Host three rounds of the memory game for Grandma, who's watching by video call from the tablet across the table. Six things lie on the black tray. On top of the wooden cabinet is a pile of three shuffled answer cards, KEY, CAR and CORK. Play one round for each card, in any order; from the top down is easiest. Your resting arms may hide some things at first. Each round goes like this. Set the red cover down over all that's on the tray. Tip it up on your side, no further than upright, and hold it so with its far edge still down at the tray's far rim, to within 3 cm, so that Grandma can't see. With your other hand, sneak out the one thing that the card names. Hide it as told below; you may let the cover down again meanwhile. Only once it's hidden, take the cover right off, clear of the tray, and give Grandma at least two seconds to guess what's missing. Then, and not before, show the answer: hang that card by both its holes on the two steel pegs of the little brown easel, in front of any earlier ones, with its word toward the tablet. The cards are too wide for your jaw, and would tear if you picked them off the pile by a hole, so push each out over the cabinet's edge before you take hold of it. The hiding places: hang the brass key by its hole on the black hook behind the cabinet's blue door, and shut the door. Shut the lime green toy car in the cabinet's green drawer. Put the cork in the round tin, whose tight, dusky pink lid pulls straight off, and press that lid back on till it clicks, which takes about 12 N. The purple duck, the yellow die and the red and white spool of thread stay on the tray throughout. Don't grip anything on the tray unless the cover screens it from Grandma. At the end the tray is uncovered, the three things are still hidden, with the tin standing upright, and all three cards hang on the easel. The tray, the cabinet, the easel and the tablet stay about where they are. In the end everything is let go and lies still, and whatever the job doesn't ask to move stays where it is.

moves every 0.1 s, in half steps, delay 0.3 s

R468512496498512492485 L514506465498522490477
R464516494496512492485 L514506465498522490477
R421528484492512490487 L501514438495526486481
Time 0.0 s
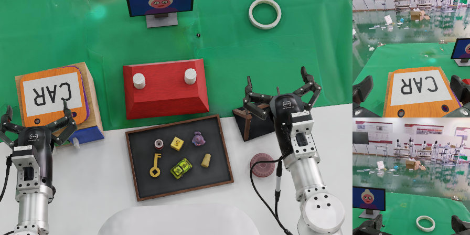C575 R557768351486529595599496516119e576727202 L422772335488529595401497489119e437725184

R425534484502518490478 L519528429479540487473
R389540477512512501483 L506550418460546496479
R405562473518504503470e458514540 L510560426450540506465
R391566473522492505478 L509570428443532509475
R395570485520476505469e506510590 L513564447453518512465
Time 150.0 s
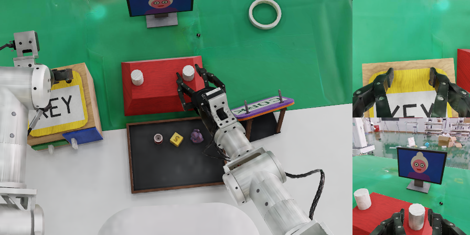C575 R508807361463549579591501542047e565729238 L425792354494592538401500485066e427708254

L505502484500506498500
L505502484500506498500
L503504486
L505504486498504500500
L505504484498506500500
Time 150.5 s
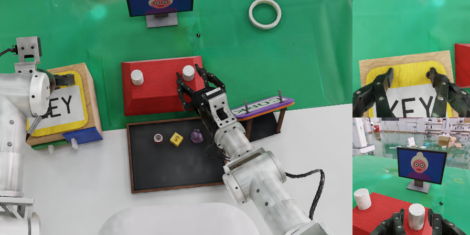C575 R508807361463549579591501542047e565729238 L426792351496592539400500490066e425709251

L505502486
L502504490
L500502494
L498502496
L500502496
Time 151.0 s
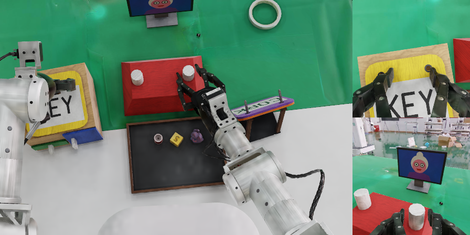C575 R508807361463549579591501542047e565729238 L427792349498592539400500494066e424710249

L500502498
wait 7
L500500500
hold
hold
L500498500
L500496500
hold
hold
hold
L500494502
L500494502
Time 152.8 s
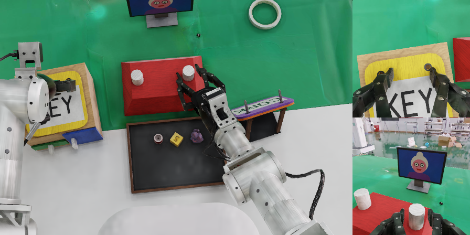C575 R508807361463549579591501542047e565729238 L427792348498592538400500494066e424711249

L500494502
L500494502
L500498502
hold
hold
hold
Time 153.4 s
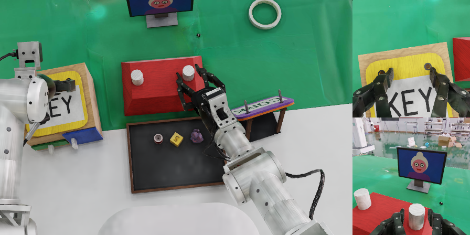C575 R508807361463549579591501542047e565729238 L427792348498592538400500494066e424710249

hold
L498492506
L496486510
L489488527500492500500
L484494537500486500500
L486496537500486500500
L489498529500488500500
L491498524500490500500
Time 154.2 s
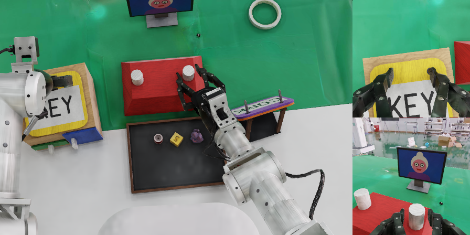C575 R508807361463549579591501542047e565729238 L425790351496592538400500490066e425708252

L493498520500494500500
L493498518500496500500
L493498516500496500500
L496498510
L498504506
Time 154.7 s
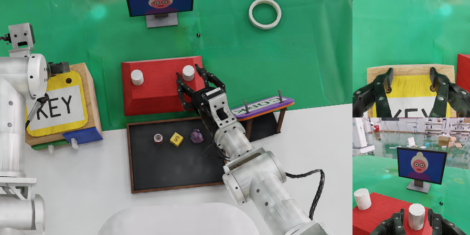C575 R508807361463549579591501542047e565729238 L422790357493592538402501481066e428704259

L500510504500498502500
L500510502
L504504502
hold
hold
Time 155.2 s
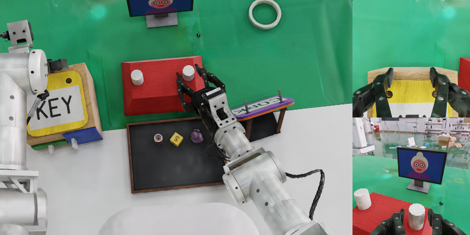C575 R508807361463549579591501542047e565729238 L421791359492592537402500479066e430703261

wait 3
L500500500
L500502500
L500504500
L500506498
L500504498
L500506498
L500506498
L500506496
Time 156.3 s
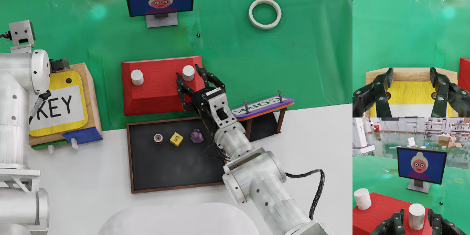C575 R508807361463549579591501542047e565729238 L422792360492592538402500479066e430703261

L500506498
L500508498
L500508496
L500506498
L500506498
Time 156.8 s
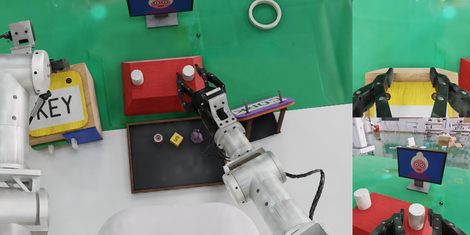C575 R508807361463549579591501542047e565729238 L422793360492592538402500479066e430703261

L500506496
L500506498
L500506498
L500500500
hold
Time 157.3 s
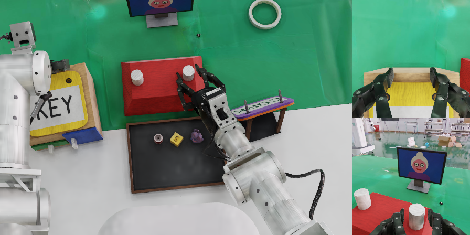C575 R508807361463549579591501542047e565729238 L422793360492592538402500479066e431703261

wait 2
L500498500
L500496500
L500496494
L500498490
L499502488
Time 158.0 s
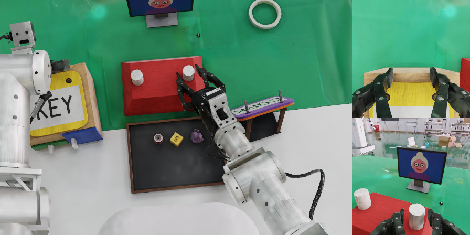C575 R508807361463549579591501542047e565729238 L422793360492592537402500479066e431703261

L501502488500502500500
L503500488500506500500
L501502488
L501504486500504498500
L505504484500506498500
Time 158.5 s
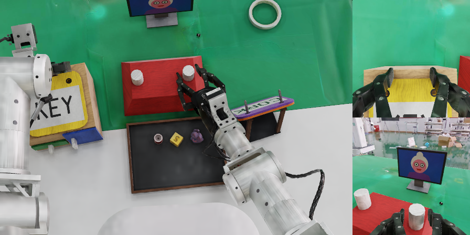C575 R508807361463549579591501542047e565729238 L423793358492592538402500481066e430704259

L501504486
L505504488500504500500
L505502486500506500500
L503504488
L501504488498504500500
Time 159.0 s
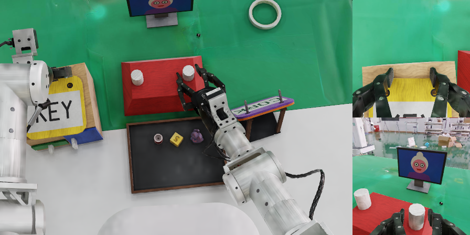C575 R508807361463549579591501542047e565729238 L424793356495592538401500485066e428706256

L505502484500506500500
L503502486
L503504486500506500500
L505502486498506500500
L501504486
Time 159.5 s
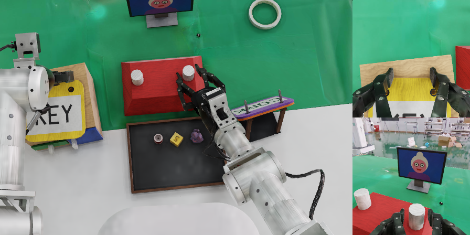C575 R508807361463549579591501542047e565729238 L426793353496592539400500490066e426708254

L503502488500504500500
L503504484500508500500
L501504486
L501504486498504500500
L503502484500506500500
